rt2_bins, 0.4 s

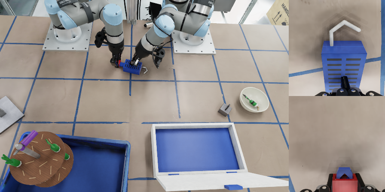R 218 -71 21, 0 -1 -100, -97 25 0, 39. L 240 5 48, -11 -41 -90, 96 -26 0, 0. Camera 878 10 813, -50 6 -86, 2 100 6

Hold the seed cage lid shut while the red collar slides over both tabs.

0 129 133 128 128 128 128 255 128 128 128 128 128 128 255
